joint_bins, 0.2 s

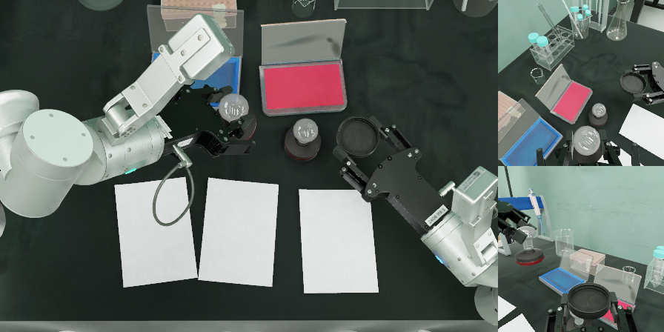R joints -14 47 -22 -107 36 -16 12, 418 -123 142, 74 68 -1, 68 -74 0, 52. L joints -42 47 50 -122 -64 55 8, 426 38 209, 50 -59 -63, -76 -65 0, 34. Camera 150 8 859, 31 1 -95, 4 -100 1

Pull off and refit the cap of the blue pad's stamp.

132 117 117 122 113 136 116 39 121 138 123 126 110 130 135 0
